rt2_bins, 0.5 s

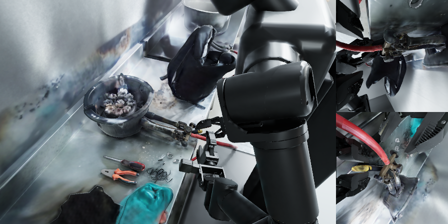R 161 -143 25, 86 38 -33, 50 -75 43, 27. L 127 -82 73, 39 -91 -14, -17 -22 96, 82. Camera 59 544 844, 25 -66 -71, -93 -36 1

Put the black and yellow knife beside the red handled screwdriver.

0 128 128 129 128 128 128 255 128 128 128 128 128 128 0
